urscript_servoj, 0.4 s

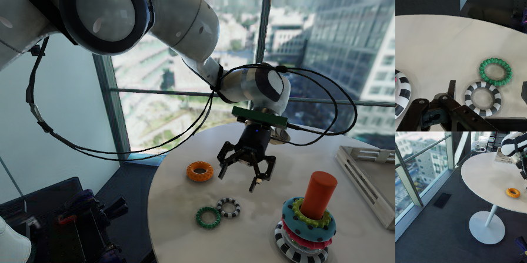R joints -6 57 -5 -68 -19 74 -24, 510 -195 75, -78 -24 -58, -30 95 0, 81. Camera 203 -437 432, 54 70 -47, 79 -61 0
servoj([-0.1111, 0.9885, -0.0827, -1.1783, -0.3394, 1.2971, -0.4136])
rq_move(20)

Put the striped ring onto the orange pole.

servoj([-0.1136, 1.0192, -0.0828, -1.1398, -0.3090, 1.2982, -0.3961])
rq_move(22)
